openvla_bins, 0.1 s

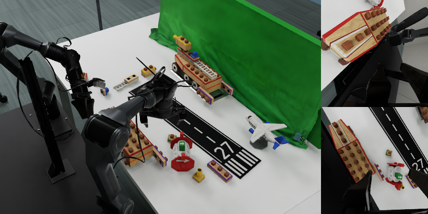R 6 50 1169, -3 52 85, 99 -9 9, 99. L -265 31 1241, 30 95 -10, -15 -6 -99, 52. Camera 994, 0 -74 -67

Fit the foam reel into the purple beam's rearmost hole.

141 133 132 129 132 131 228 128 128 128 128 128 128 135
